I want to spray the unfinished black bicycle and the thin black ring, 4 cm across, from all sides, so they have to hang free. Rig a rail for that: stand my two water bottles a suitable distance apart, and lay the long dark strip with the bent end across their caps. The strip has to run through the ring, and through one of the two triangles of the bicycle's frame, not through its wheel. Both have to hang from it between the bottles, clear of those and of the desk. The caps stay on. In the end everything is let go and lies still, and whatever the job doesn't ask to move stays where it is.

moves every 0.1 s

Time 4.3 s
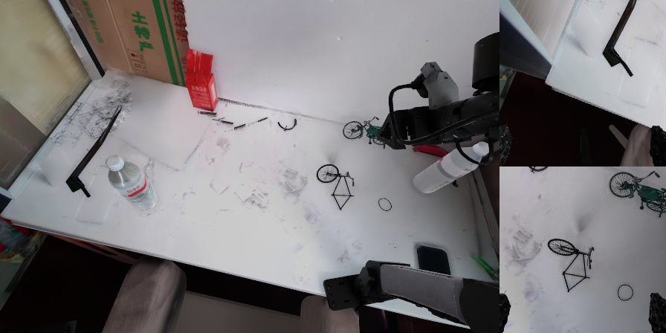C560 R585598325494589546599498517094 L367597290493588547598498518094

R513502500502506499470 L503512508502503500460
R526504501504511499470 L506524517504505500460
R529504501505513499485 L506526519505506500463
R533499501508515498500 L509521524509508501482
R534496502510515497500 L510517528513509501491
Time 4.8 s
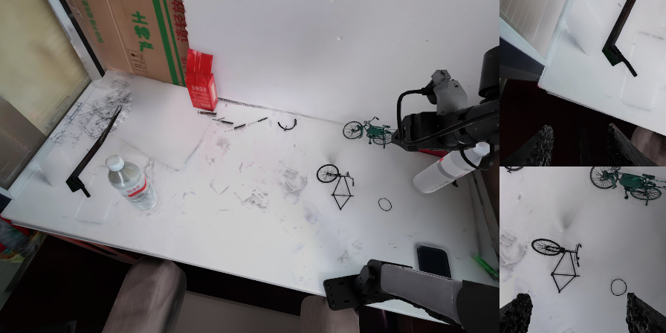C560 R592601325499589545600498506065 L368609294495589544599497515038

R532496502510514497500 L511513525512509501500
R535496503510516497500 L511515528512510501500
R537496504510517496500 L511516531513511502500
R534496504509516496500 L511516528512510501500
R536495503510516496500 L511516529512511501500
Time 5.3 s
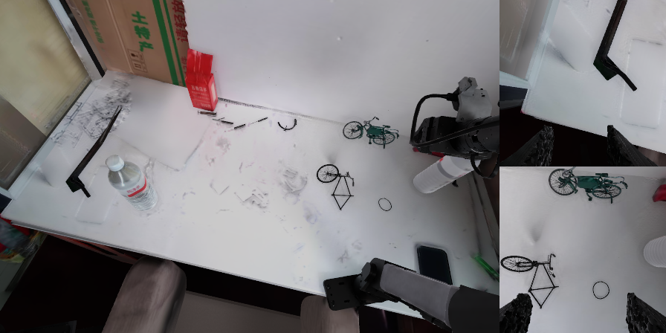C560 R605604325510586550599497487065 L371621302499587550600497507038

R538495503510517496500 L511516532513511501500
R536495502510516495500 L511516529512510501500
R536494503510516495500 L512521530511511500500
R539494503510517495500 L512524533511511500500
R536492502510516495500 L512521530510511500500
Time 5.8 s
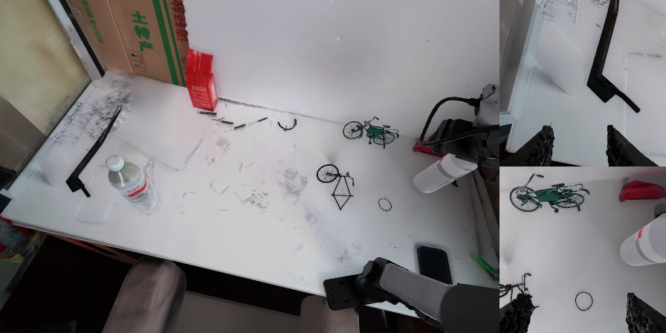C560 R619607326522582552594496466065 L373633311504581558600497497038

R538493503510517495500 L513523531510511500500
R540495503510518495500 L513522533511512501500
R537494503509517495500 L512520530510511501500
R539495503509518495500 L513522530510511500500
R539496504509517495500 L513519530511511500500
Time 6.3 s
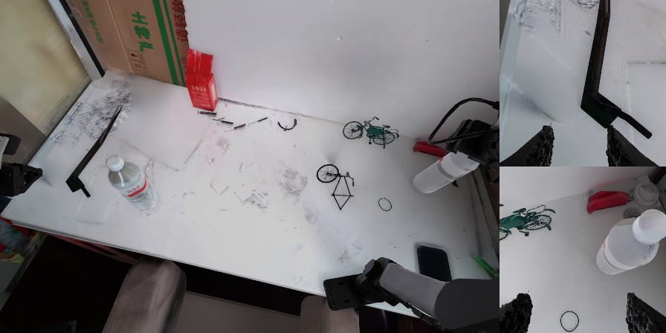C560 R631607326534577554586497449065 L376645319509578562599498488038

R539499503508517495500 L513519529511511500500
R530499503506513496500 L511511522509509500500
R526497504505511496500 L510507519509508500500
R524495503505510496500 L510505518508508500500
R524497502505510496500 L511508516507508500500
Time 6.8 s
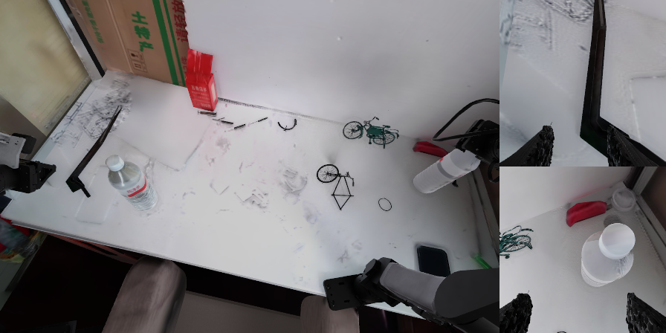C560 R639608326542574552579498438065 L377651326513573567598499482038

R522498501504509497500 L511510513505507500500
R520498501504509497500 L510508510504507500500
R519498501503508497500 L509506510504506500500
R518497501503508497500 L509506509504506500500
R518498501503508497500 L509507508504506499500
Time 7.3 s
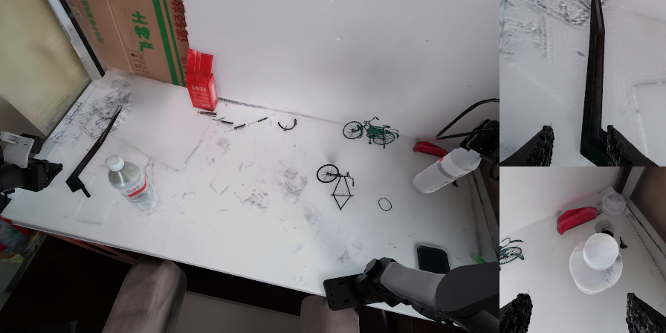C560 R643609327546573551575499434065 L378654329514572568598501479038

R518498500503508497500 L510508508503506499500
R516497500503506497500 L509506506503506499500
R513497500502505497500 L509503504502505499500
R510498500502504497500 L509500503502505499500
R509498500502504498500 L508500502502504500500
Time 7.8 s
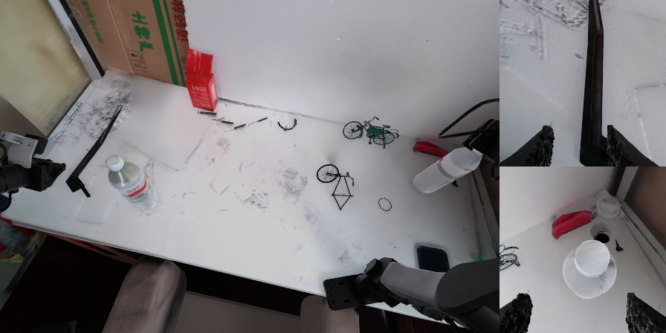C560 R645609327548572550573500431065 L379656330516571569597501477038

R509498500501504498500 L508501502502504500500
R509497500502504498500 L508501502502504499500
R508497500501503498500 L506501501501504499500
R505497500501502498500 L504501501
R503499500 L502501500
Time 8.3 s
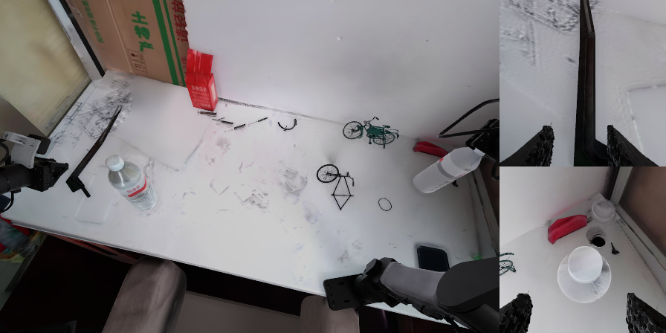C560 R647608327551570550571499429065 L380656331519570569596500474038

hold
hold
hold
hold
R506509504 L504510510
R511515508 L509519519
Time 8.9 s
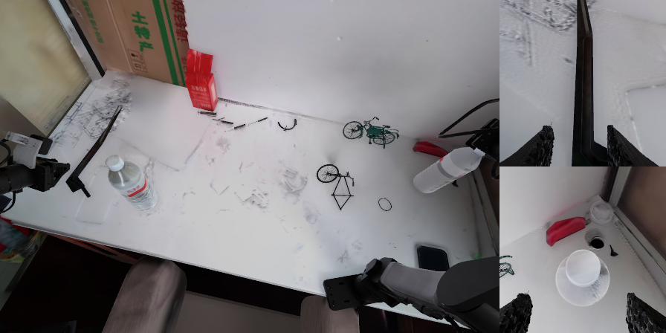C560 R648609327551570549570499429065 L382659331520570568596500472038

R512515508500501500500 L509519520
R511513510 L505512524
R510508510 L499501528505496501500
R510506509 L498499530506496502500
R509506507 L498500525504496501500
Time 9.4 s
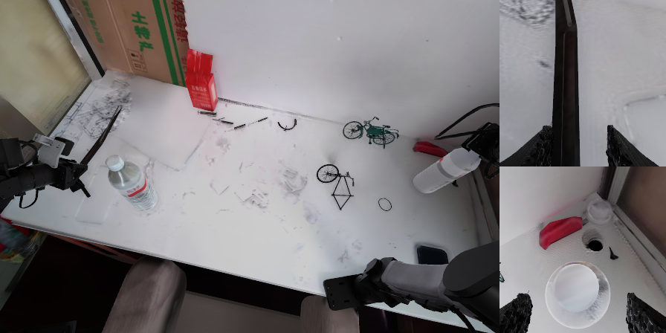C560 R653615330552571548569499428065 L386668337523571566595499468038

R506505507 L498501520503496501500
R505504507 L496499519503495501500
R503504507 L496498517503495501500
R503504506 L496500515502495501500
R503504505 L496502513501495500500
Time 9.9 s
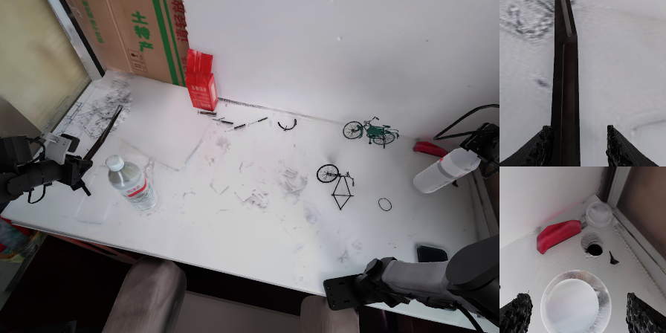C560 R655617332552570548569499427065 L387669341523569568595501468038

R503504505 L496504512500495500500
R502505505 L496506511499495500500
R501503504 L496506507498495500500
R500502503 L495506504497495500500
R499500503 L495506501497495500500
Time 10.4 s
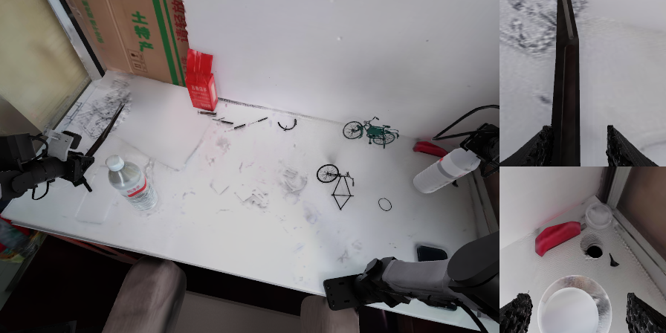C560 R656619333553570548568499427065 L388669344523568570595501468038

R499500502 L495506501497495500500
R498501502 L495506500497495500500
R498501502 L495506500496495500500
R498501502 L495506500497496500500
R498501502 L496505499497497500500
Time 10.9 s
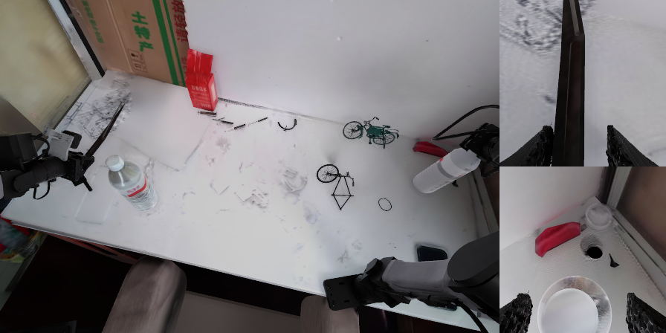C560 R656618333553570548568499427065 L387670345520568570596501471038

R498501502 L498502498
R499501502 L499501498
L499501498
L499502497
L499501498
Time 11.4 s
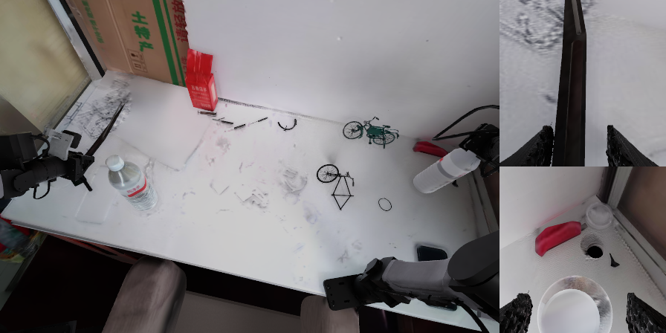C560 R656619333552570548569499427065 L387670345520569570596500472038

L500501498
L500502498
L500501498
L500501498
L500501498
L500501498
L500487498
L499473498
L500460498
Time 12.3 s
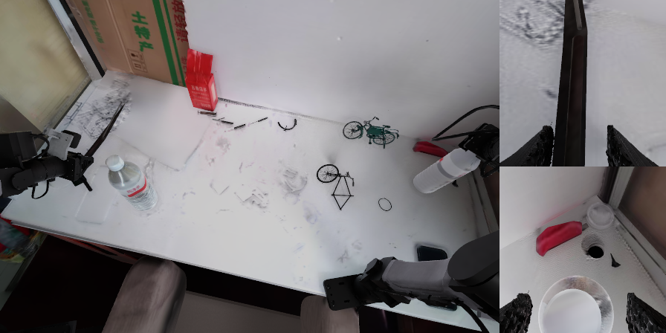C560 R656619333552570549569499428065 L386670344520571568596500472038

L500448499
L500450506506501500500
L501458509508501500500
L501471508507501500500
L501477508507501500500
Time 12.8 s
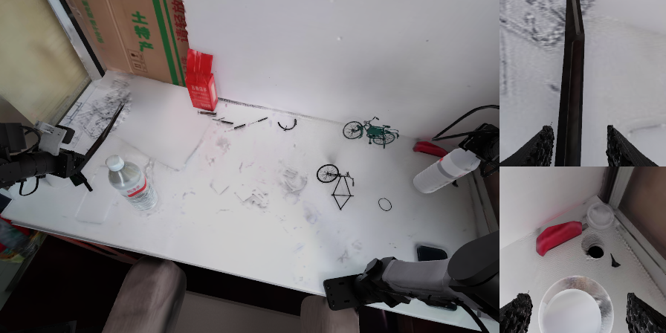C560 R656619333552570549569499428065 L386663341519575563596498473038

L501475510508501500500
L501473512509501500500
L501474512509501500500
L501477511508501500500
L501486508506501500500
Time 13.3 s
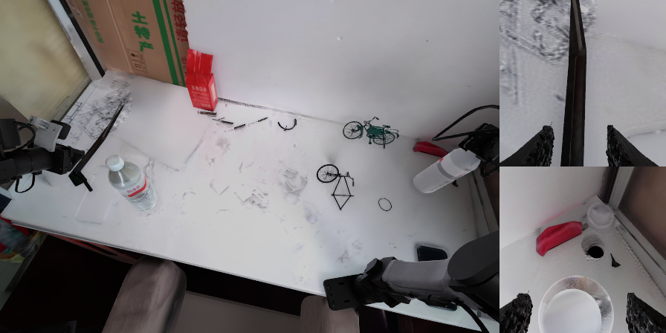C560 R656619333552570549569499428065 L386659343519572566596500473038

L502494505504501500500
L502498504
L502499503
L502500501
L502501500
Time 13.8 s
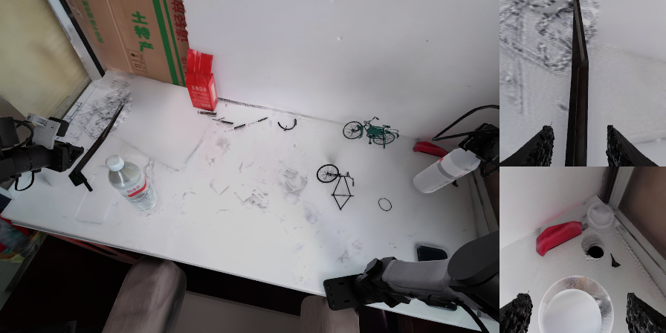C560 R656619333552570549569499428065 L386656344518570569596501473038

L502502499
L501503499
L501503499
L501503498
L501503498
L500503498
L500503498
L500503498
L500514503
L500522506499501500500
L500524506
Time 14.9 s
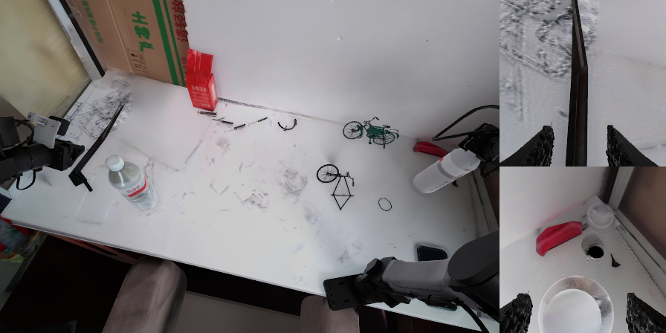C560 R656619333552570549569499428065 L386656346519568571596502472038

L501531505497501499500
L501528505
L501526506
L500523505
L500520504
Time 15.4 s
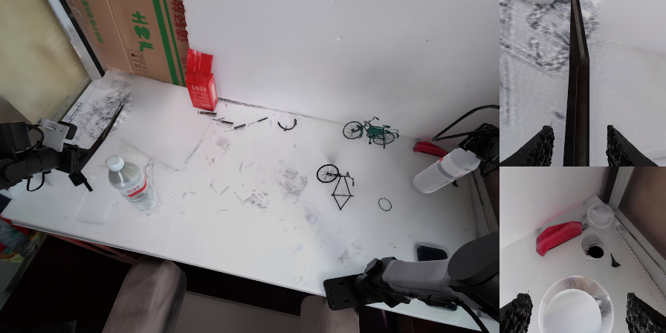C560 R656619333552570549569499428065 L386664347520569569596500472038

L501518504
L501519504
L501520504
L501521503
L501518503
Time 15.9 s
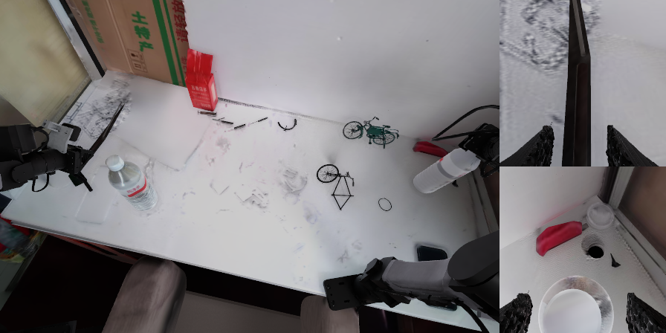C560 R656619333552570549569499428065 L387667349520569570596500472038

L501514502
L500512502
L500511501
L499512500
L499512500
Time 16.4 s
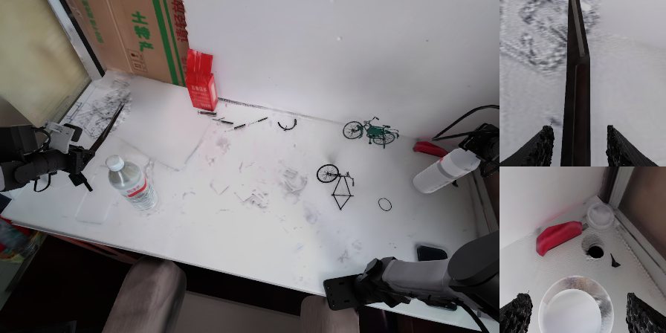C560 R656619333552570549569499428065 L387668349520569569596500471038

L499511500
L499505501
L499502501
hold
hold
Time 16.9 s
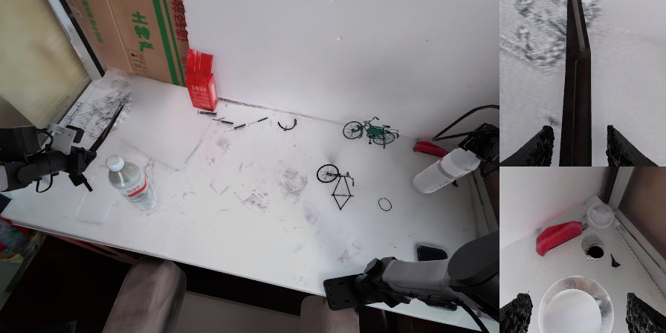C560 R656619333552570549569499428065 L387670349521569569596500471038

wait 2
L500502499
hold
L500502499
L500502498
L500502498
R500499500500500500460 L500501498499500501462
R500499500500500500460 L500501498499500501462
R500499500500500500460 L500501498499500500480
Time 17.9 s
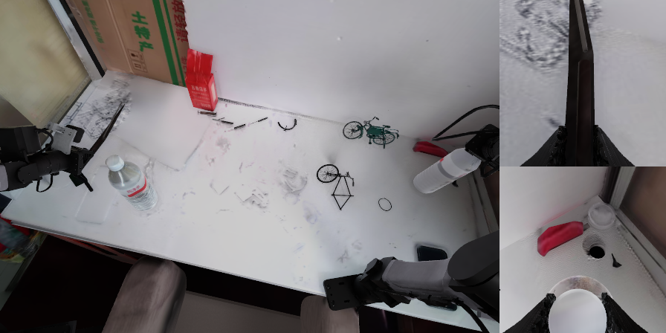C560 R655619333552570549569499428032 L387670349520569569596500471020

R500499499500500500469 L500501498499500500480
R500499499500500500469 L500501498499500500480
R500500499500500500469 L500501498
R500495499 L500492498
R500490499 L500482498
R499481499 L500465497
R499472499 L500448497
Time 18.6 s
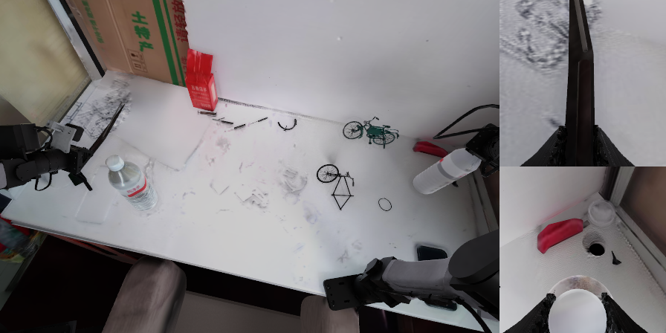C560 R655619333550573547570499428032 L387668349521571567596499471020

R500472499 L500451497
R502474502503500497490 L500458501504500501490
R504477503505500496490 L500469503505500501490
R504478504505500495490 L500475503505500501490
R505478505506500495490 L499474506507500501490
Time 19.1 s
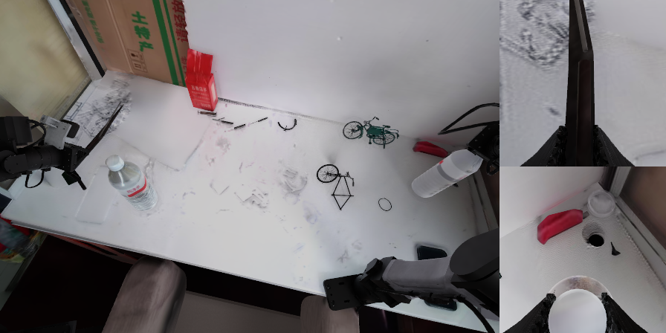C560 R654618332548576545570499428032 L387664347521574564596498471020

R506476505506500494490 L499472507508500501490
R505477505506500494490 L499473508508500501490
R505481504505500495490 L499478507506500500490
R503486503504500496490 L499488506504500500490
R503489502504500497490 L499496504
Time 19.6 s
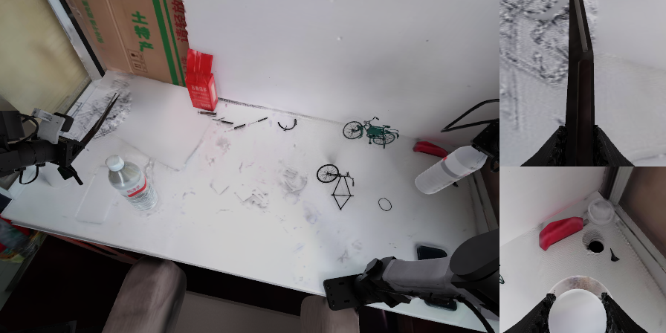C560 R655615332549574546570499428032 L387657348520571568596500471020

R503489502504500497490 L500499502
R502490502503500497490
R501492501503500497490
R500493500
R500495499
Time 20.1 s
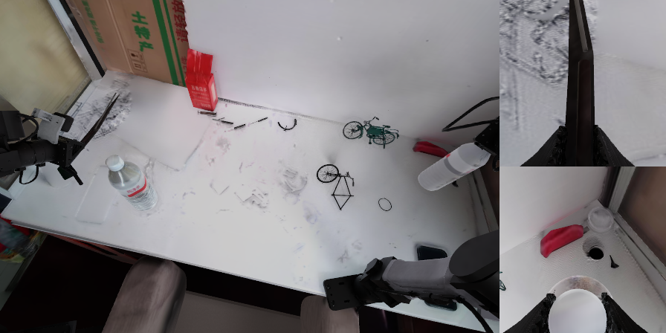C560 R655612333551571549569499428032 L387657348520571568596500471020

R499498499
R499502499
R500504499
R500505499
R500505499
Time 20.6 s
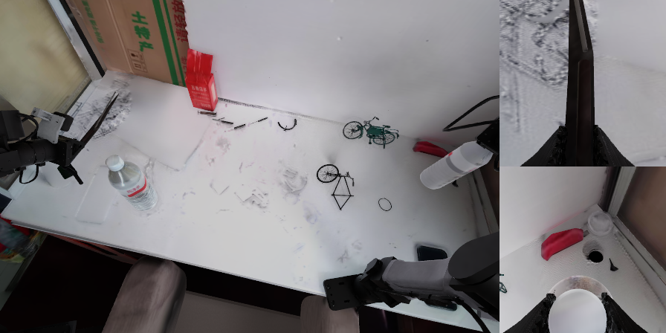C560 R655611333552570550570499428032 L387657349520570568596500471020

R499505499
R499505499
R499504500
R499504500
R482493506499496501490
R465481512499491501490
R451470516499486501490
R441460518499484501490
R444460514500485500490
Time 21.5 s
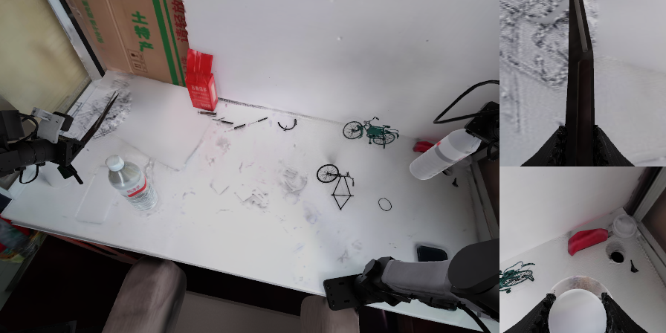C560 R643604340545569557579499438032 L387657349520570569596500471020

R449468509499486501490
R456481504497489502490
R456490502495489503490
R453493503495487502490
R454492502496488502490
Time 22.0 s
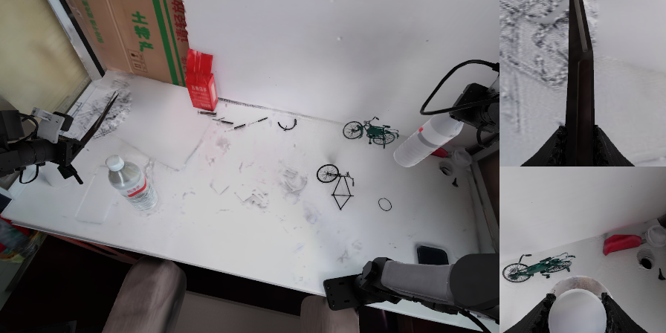C560 R626597344534569563588499453032 L387657349520570569596500471020

R454491502497487501490
R453490502499487501490
R454492502499487500490
R453493502499487500490
R453496502498487501490
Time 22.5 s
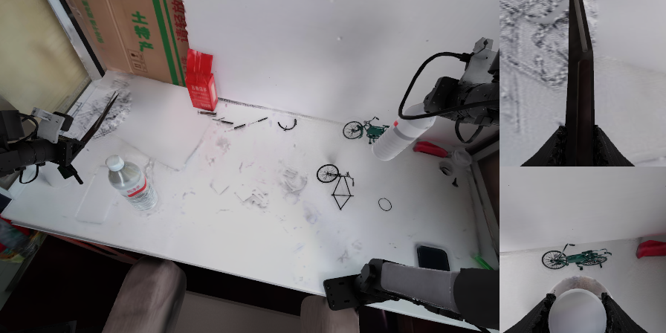C560 R608595347522569569595500470032 L387657349520570569596500471020

R455499501497487501490
R455500501497488501490
R454500502497487500490
R455500502497488500490
R456500503497488500490
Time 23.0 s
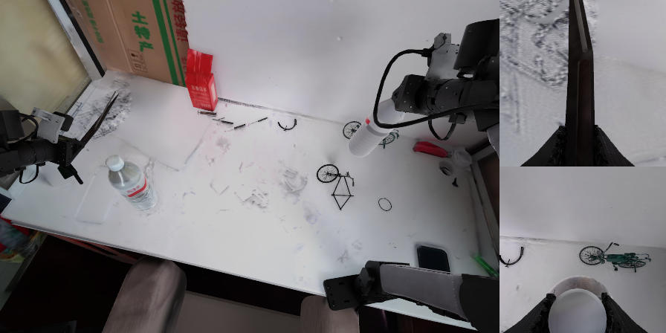C560 R590595350508569572599499489032 L387657349520570569596500471020

R457501504497489500490
R459501505498490500490
R458504508497490500490
R457506510497490500490
R459507512497490499490
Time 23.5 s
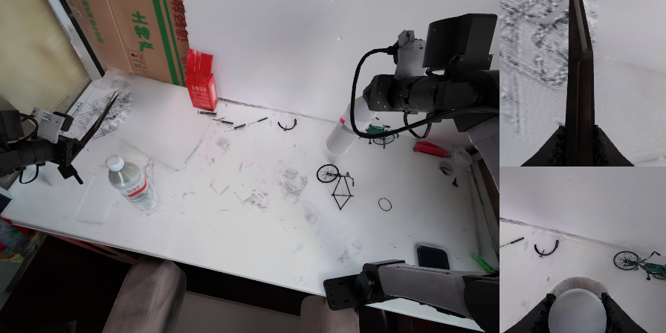C560 R575595350497569572600499505032 L387657349520570569596500471020

R457508512498490499490
R456507512499491500490
R457505513500491500490
R456505513500492500490
R456506512500492500490
